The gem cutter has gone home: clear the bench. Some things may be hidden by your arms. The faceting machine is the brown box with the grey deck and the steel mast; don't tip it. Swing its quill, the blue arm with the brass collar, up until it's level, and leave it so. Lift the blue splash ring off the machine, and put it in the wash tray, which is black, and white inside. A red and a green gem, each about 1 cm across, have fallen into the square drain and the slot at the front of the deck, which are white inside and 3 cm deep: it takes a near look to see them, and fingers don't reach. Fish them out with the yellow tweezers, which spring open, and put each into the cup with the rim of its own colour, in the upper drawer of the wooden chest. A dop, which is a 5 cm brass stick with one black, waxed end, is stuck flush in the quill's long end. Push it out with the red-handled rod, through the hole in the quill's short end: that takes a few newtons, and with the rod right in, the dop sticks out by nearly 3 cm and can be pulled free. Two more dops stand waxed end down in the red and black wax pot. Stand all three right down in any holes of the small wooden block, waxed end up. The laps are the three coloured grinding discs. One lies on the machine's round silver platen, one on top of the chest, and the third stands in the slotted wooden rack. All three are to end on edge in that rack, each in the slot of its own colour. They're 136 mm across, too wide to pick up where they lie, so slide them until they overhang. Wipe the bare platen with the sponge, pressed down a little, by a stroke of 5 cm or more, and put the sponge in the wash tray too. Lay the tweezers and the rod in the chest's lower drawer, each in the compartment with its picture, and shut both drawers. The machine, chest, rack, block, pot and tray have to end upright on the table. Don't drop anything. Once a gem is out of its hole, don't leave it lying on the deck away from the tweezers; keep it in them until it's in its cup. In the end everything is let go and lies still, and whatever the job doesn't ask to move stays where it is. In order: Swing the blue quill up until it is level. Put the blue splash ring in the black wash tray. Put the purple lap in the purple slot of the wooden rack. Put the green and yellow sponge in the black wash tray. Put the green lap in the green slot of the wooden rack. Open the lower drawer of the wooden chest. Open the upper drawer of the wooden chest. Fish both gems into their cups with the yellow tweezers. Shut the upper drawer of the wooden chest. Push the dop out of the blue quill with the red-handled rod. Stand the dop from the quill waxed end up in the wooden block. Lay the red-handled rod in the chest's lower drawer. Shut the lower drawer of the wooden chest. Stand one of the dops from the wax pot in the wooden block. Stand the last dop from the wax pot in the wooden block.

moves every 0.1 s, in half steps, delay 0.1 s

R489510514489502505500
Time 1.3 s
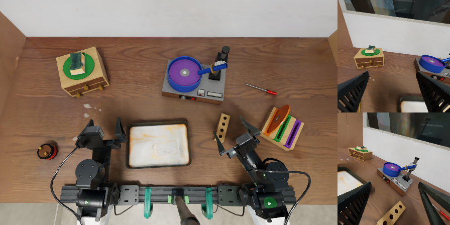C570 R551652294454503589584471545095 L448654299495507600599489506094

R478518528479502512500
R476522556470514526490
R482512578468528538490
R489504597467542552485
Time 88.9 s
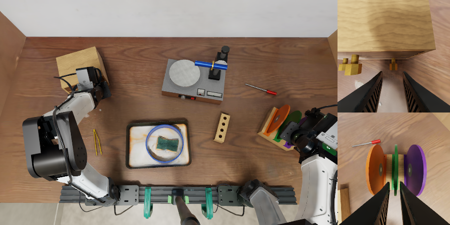C570 R617672294531582548584500446021 L424693346481583552594500535039

R500448491506500495500 L489510532
R504458500508500494500 L492506529
R509464505509500491500 L492504524
R508466503507500492500 L493502521
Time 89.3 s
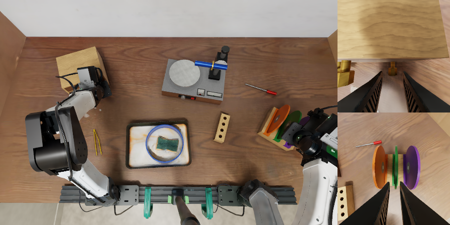C570 R616667292531582548584500446021 L424695348481583552594500535039

R508466503507500492500 L492502520
R508468503508500494500 L492502520
R508472503506500495500 L492502520
R505484502 L493502512
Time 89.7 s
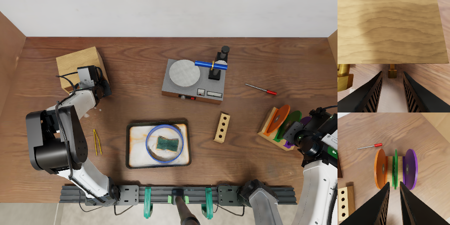C570 R616664293532580550584500446021 L424695349481583553594499535039

R503494501 L495500507
L495500504
L496500502
hold
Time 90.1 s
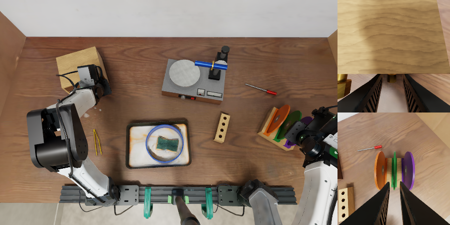C570 R617663293533580550584499446021 L423696350480582553594500535039

hold
hold
L500500500500500500468
L500500500500500500468
L500500500500500500486
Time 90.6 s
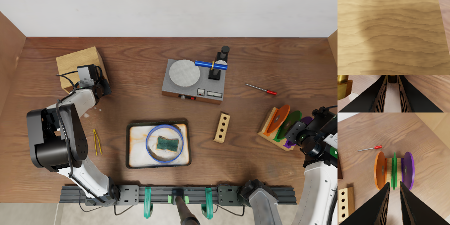C570 R617663293534580550584499445021 L423696350480582553594500535019

L500500500500500500492
L500500500500500500492
L500500500500500500492
L508502485
L515502472500502500490
L524504448
L531504427
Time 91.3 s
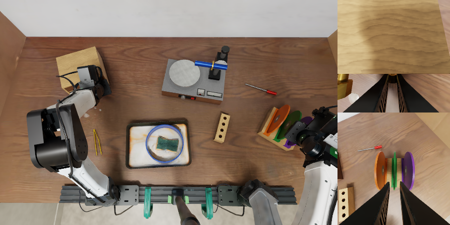C570 R617663293533580550584499446021 L423696350480581555594499535016

L537506404495502498490
L542506395495502498490
L543506392495502498490
L540506396
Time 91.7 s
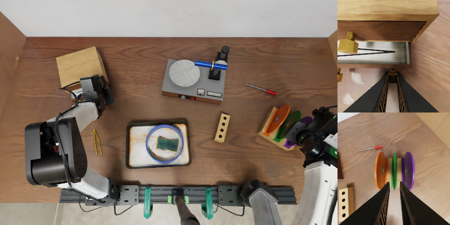C570 R617663293533580550584499446021 L427696338480581555594499535016

L534504410
L531504422
L523504442
L517504454
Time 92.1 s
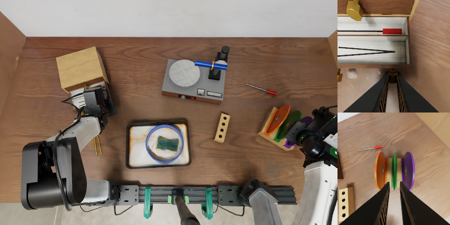C570 R617663293533580550584499446021 L431696327480581555594499535016

L512504465
L510504471
L508504476
L508504476
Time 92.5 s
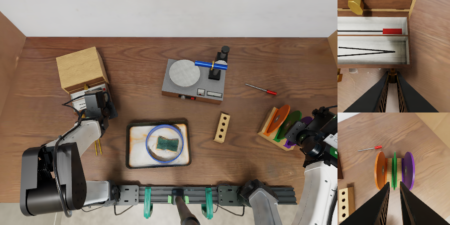C570 R617663293533580550584499446021 L432696325480581555594499535016

L508504476
L506504481
L505502487
L503502492
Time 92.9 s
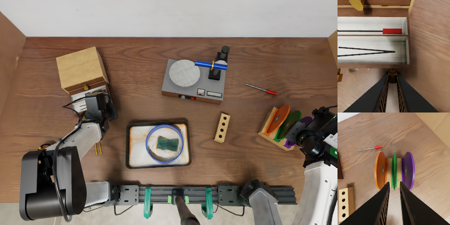C570 R617663293533580550584499446021 L433696323480582554594499535016

L502502495
L501502497
hold
hold
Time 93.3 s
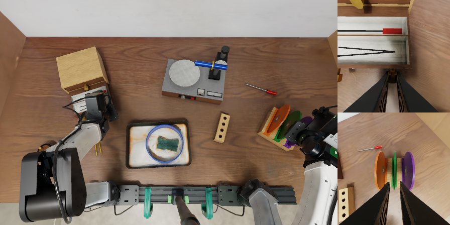C570 R617663293533580550584499446021 L433696322480582554594499535016

hold
L501502497500498500522
L501502497500498500522
L501500502500500500515
L500494509
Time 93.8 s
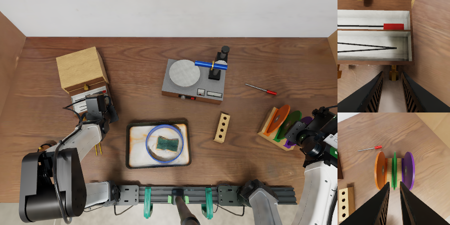C570 R617663293533580550584499446021 L433697321480583552593499536036

L501494511
L501494511
L501476511505500502500
L502458513508500503500
L495434513510500502500
L487414520512498501500
L464402540515496504500
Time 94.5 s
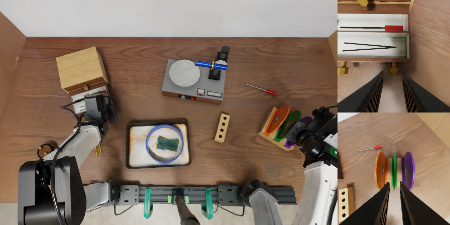C570 R617663293533580550584499446021 L434692319480583552593500536036

L444398559518496505500
L418420574517498507500
L408442581517504507500
L421488575512508505500
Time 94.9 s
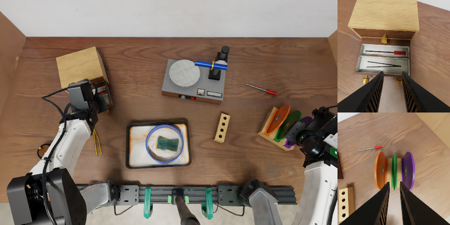C570 R617663293533580550584499446021 L424678328474577558591499541036

L437520567509512505500
L463524552509514505500
L476516543508512503500
L487504529505510502500
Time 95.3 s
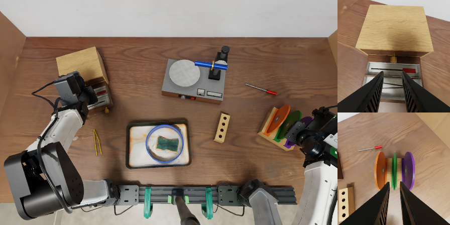C570 R617663293533580550584499446021 L414679337473572564592500539036

L492500520503508501500
L490496516503506501500
L490496516504504500500
L490496516
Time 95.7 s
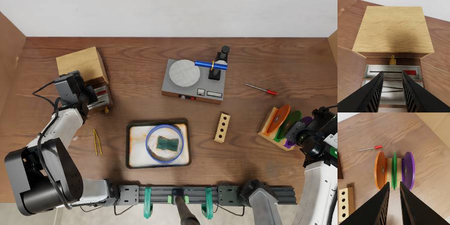C570 R617663293533580550584499446021 L414680338474572565593500537036

L491498513
L494500510
L497498508
L498498505
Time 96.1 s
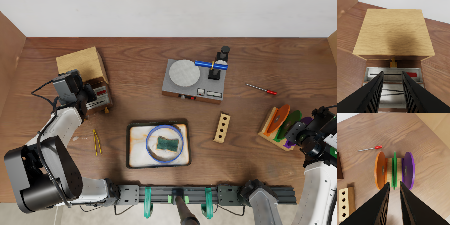C570 R617663293533580550584499446021 L413680339475571566593500536036

hold
hold
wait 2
L500506504
L501512511497502499500
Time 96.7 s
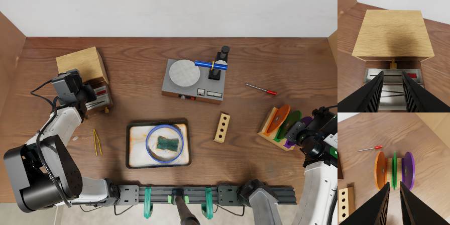C570 R617663293533580550584499446021 L412680340475571566593499536036

L497522517
L496526520
L493526521
L490524521500500500500
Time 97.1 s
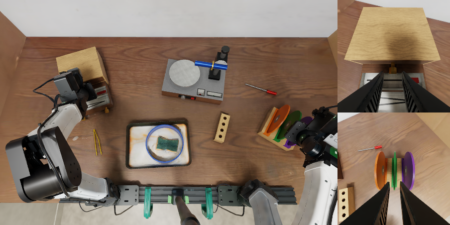C570 R617663293533580550584499446021 L412683343476571566594499535036

L492514515
L495510509
L498504505
L500500504
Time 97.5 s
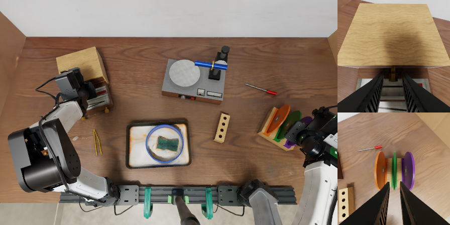C570 R617663293533580550584499446021 L410685346476571566594499535036

hold
hold
hold
hold
L502502499500500500471
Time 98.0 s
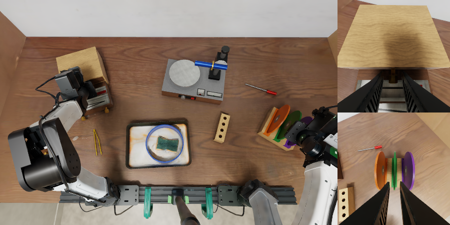C570 R617663293533580550584499446021 L410685346476571566594499535036

L502502499500500500471
L502502499500500500486
L499502498500500500492
L499502498500500500492
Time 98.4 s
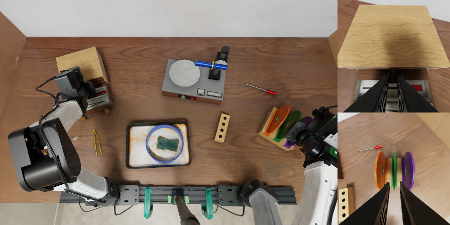C570 R617663293533580550584499446021 L410685346476571566594499535016

L499502498500500500492
L506504486
L514504473
L521506452
L526506431
L528506426
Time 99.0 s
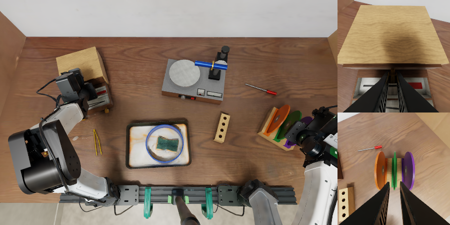C570 R617663293533580550584499446021 L411685345476570567594499535016

L527506429
L522504445
L517504458
L512504470
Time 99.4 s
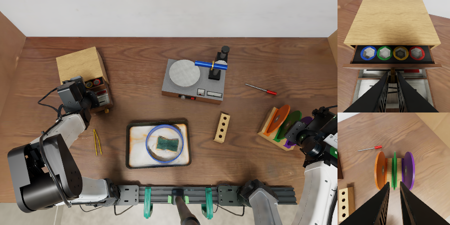C570 R617663293533580550584499446021 L414685336476570567594499535016

L510504475
L509504478
L509504478
L509504478
L509504478
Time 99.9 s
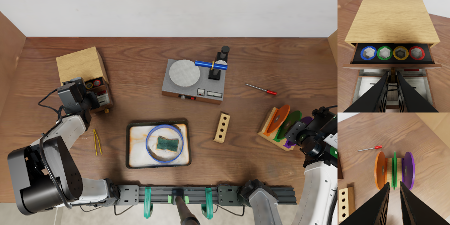C570 R617663293533580550584499446021 L415685335476570567594499535016

L508504485
L505504491
L501504493
L502504495
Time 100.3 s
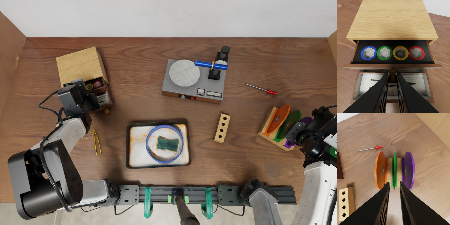C570 R617663293533580550584499446021 L415685333476570567594499535016

L503502496
hold
hold
hold
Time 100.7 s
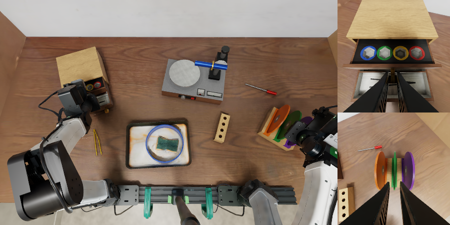C570 R617663293533580550584499446021 L415685333476570567594499535016

L499502498500500500522
L500502500500500500522
L499500503500500500515
L497494508
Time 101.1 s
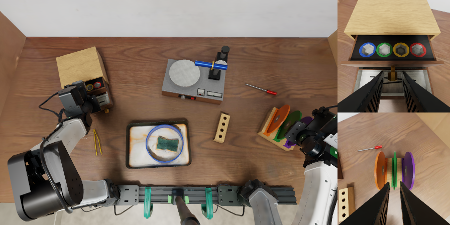C570 R617663293533580550584499446022 L416686332476572566594499535036

L497492508
L497492508
L497474508505500502500
L495454509508500503500
L497434499504500503500
L496418493501500502500
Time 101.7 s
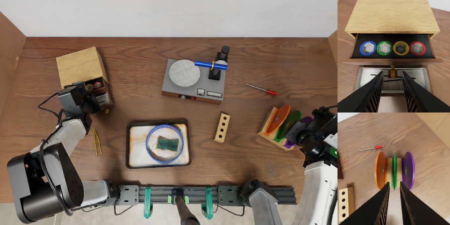C570 R617663293533580550584499446022 L416685330477573564594499535037

L499442471482502495500
L502472450463504489500
L507500428447506484500
L510506421442510482500
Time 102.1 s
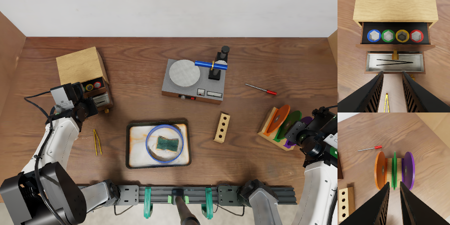C570 R617663293533580550584499446022 L418682320482586547594500535037

L514510420439512481500
L515522417437512480500
L517528412436512478500
L514526411436512478500
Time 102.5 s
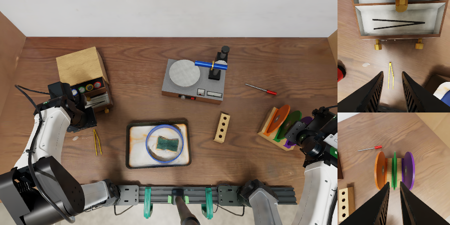C570 R617663293533580550584499446022 L423684301496600508595501532037

L509528427449512483500
L503532443461510488500
L497530470479508494500
L494532487490506498500
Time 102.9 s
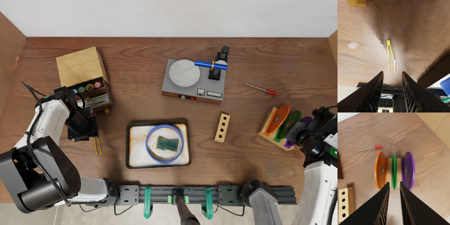C570 R617663293533580550584499446022 L426689289507598481596499528037

L495524494496504500500
L495520489493504499500
L497516488493504499500
L497516488493504499500
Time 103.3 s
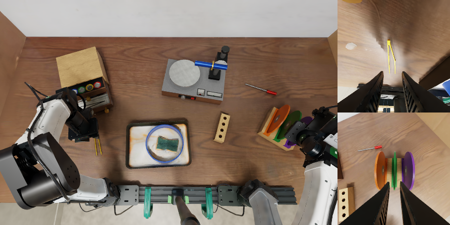C570 R617663293533580550584499446022 L426690289507598480596499527037

L497514488493502499500
L497514490493502499500
L497512490
L499506494
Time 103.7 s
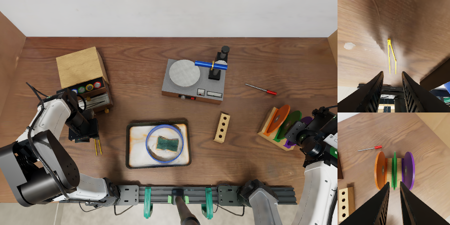C570 R617663293533580550584499446022 L426691288507597478596499527037

L498502496
hold
hold
hold
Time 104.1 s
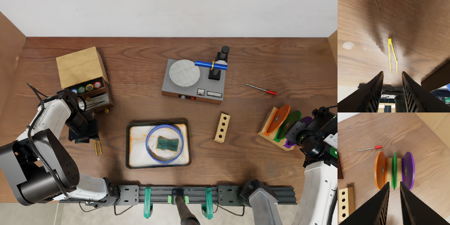C570 R617663293533580550584499446022 L425692287507597476597500526037

hold
L502506499
L504510498
L503518496
L501522497
L501528497
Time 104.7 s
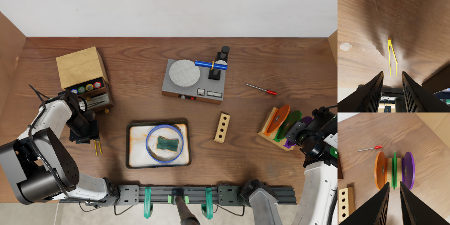C570 R617663293533580550584499446022 L425694287507597477597500526037

L501530497
L499528498
L500524500
L498516501
